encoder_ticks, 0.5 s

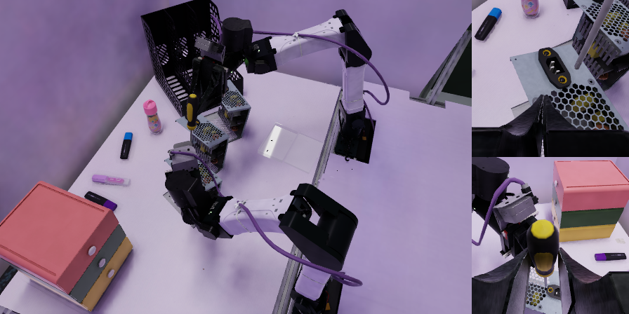R joints 28 104 89 20 -51 2, 392 59 338, 18 98 4, 98 -19 3, 26. L joints -8 91 48 27 44 11, 409 138 169, 60 -78 -20, -79 -61 0, 0. Camera 84 595 942, 21 -57 -80, -94 -35 0
2370,3233,3056,2272,1468,2070,26,1960,3078,2593,2357,2550,2172,0

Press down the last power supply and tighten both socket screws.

2342,3313,3103,2324,1323,2047,0,1960,3078,2593,2357,2550,2172,0
